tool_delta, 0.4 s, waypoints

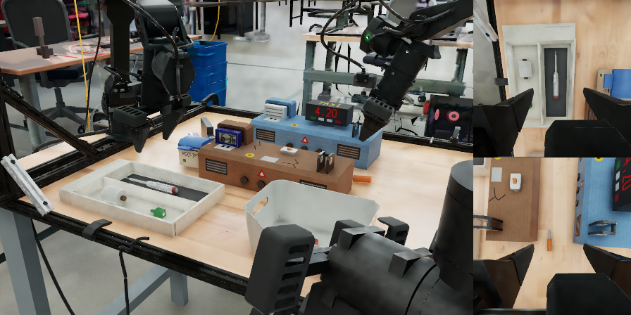R 282 309 895, -34 93 17, 46 1 89, 79. L -173 311 845, -16 98 8, 49 0 87, 79. Camera 426, 0 38 92, 100 1 0

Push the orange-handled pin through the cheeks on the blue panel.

R463479510500499500501 L500500500499500502501
